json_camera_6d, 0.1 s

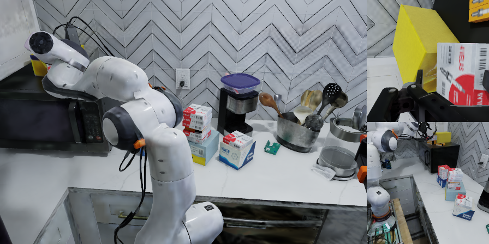R -510 -254 1171, -24 -6 97, 23 97 11, 77. Camera 835, 1 -86 -51
{"arm": {"position": [-0.510, -0.254, 1.171], "rotation": [0.943, -0.252, 0.217, 0.233, 0.966, 0.112], "gripper": 0.077}}

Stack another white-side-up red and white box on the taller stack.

{"arm": {"position": [-0.466, -0.243, 1.127], "rotation": [0.954, -0.235, 0.184, 0.222, 0.971, 0.085], "gripper": 0.088}}
